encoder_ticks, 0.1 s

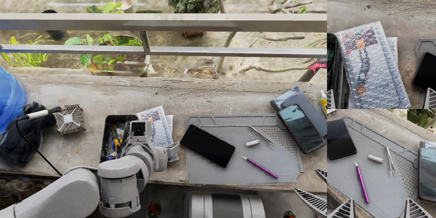R joints -101 -40 21 -157 24 -75 29, 384 -192 116, 55 38 -75, 63 -78 7, 67. L joints 22 79 66 -134 -131 24 63, 471 213 80, 43 -7 -90, 3 -100 9, 114. Camera 291 119 834, 37 10 -93, 7 -99 -8
897,1593,2283,266,2327,1190,2373,67,2296,2948,2804,522,559,2321,2768,114

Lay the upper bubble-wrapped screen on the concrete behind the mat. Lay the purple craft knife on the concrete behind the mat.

957,1517,2244,316,2374,1190,2380,59,2111,2952,3006,501,573,2251,2770,114
